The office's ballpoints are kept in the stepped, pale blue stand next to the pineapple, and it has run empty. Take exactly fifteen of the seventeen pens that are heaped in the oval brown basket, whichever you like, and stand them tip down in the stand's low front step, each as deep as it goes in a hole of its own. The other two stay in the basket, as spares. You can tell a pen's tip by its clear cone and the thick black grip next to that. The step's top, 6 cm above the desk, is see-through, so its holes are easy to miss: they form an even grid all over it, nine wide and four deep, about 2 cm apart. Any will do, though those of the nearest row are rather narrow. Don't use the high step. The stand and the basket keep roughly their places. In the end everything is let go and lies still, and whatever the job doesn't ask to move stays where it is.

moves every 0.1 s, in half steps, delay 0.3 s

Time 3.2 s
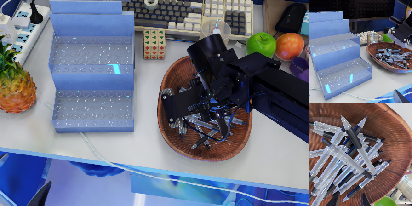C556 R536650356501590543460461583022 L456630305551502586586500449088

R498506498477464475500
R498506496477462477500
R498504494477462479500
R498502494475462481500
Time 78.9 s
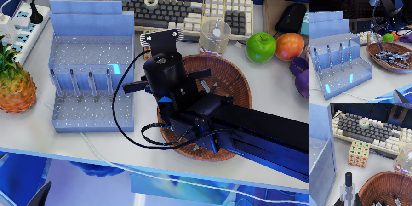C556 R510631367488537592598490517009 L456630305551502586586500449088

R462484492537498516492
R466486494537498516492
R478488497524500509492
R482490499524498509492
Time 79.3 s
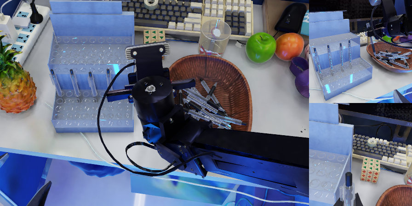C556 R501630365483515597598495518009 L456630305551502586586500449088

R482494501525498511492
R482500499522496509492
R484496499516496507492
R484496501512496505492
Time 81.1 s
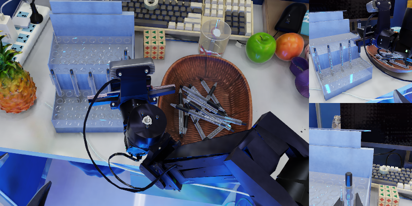C556 R493629366479491597598500521009 L456630305551502586586500449088

hold
R500504504
R500510506496500500492
R502516506
R504522506
R504526504
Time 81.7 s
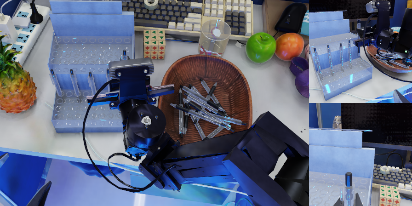C556 R493630366479491597598499521009 L456630305551502586586500449088

R504526504
R504532504
R504540504
R504542502
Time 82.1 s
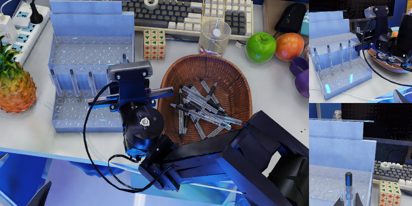C556 R492634367479492597598499521009 L456630305551502586586500449088

R504540502
R504532502
R504526504
R502514502
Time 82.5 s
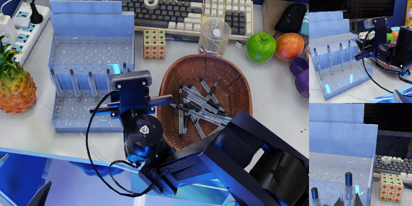C556 R493643367479493598598498521009 L456630305551502586586500449088

R502506502
R504500502500500504514
R504500502500500502513
R504500502500500502509
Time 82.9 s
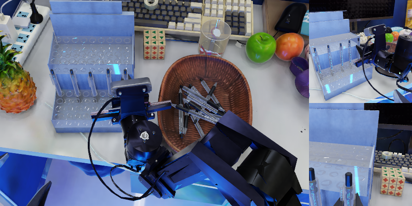C556 R492646367479493597598499521009 L456630305551502586586500449088

R504502502
hold
hold
R504500490498500502500
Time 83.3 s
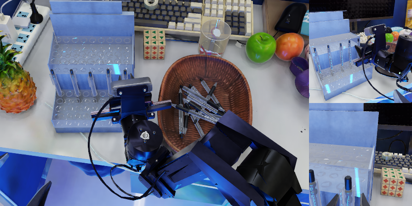C556 R493645367479492597598500521021 L456630305551502586586500449088

R509496480496500504500
R509490478485500515500
R511488481477500527500
R517496483470500531500
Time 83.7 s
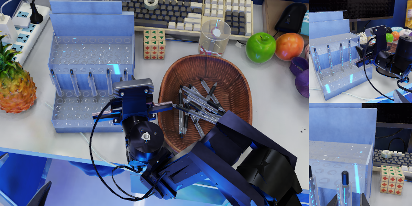C556 R494647366478494597598500522021 L456630305551502586586500449088

R521504483468502530500
R527504485468502532500
R533506486468504532500
R539506486466506530500
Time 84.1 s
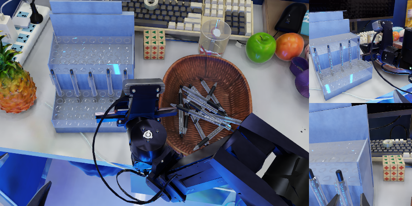C556 R497645362478507597595524520021 L456630305551502586586500449088

R543508486466506530500
R547510488468506530500
R549514490468508530500
R546512492466510530500
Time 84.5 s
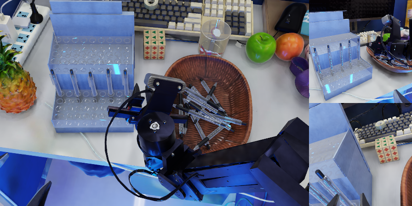C556 R505645359478522595588546509021 L456630305551502586586500449088

R544512492466512530500
R542514492467512528500
R538516492467514526500
R536512494467516526500
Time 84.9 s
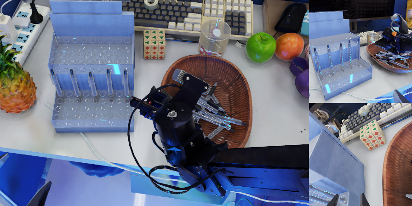C556 R513646358479537591577563493021 L456630305551502586586500449088

R534508496469516526500
R532506496469518526500
R530508494469520524500
R528508493469520524500
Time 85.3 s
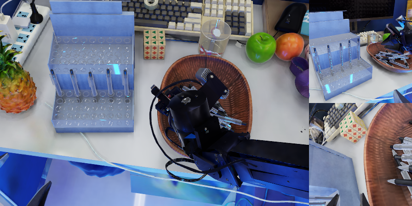C556 R519648358480549585565571474021 L456630305551502586586500449088

R528508493469522524500
R526506493469522522500
R526504493469524520500
R524504493469524520500
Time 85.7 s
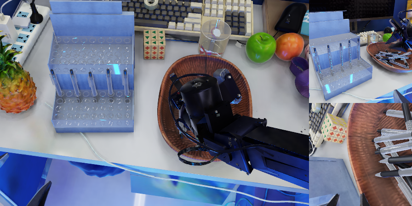C556 R525650357481562576548574453021 L456630305551502586586500449088

R524504491469526520500
R522506491469526518500
R520508491467528516500
R520510491467530514500
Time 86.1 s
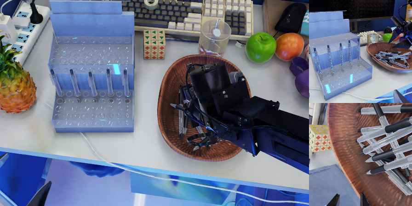C556 R529650357482572567529569433021 L456630305551502586586500449088

R521510489467530514500
R521510489467530512500
R519508489467530512500
R517508487469532510500
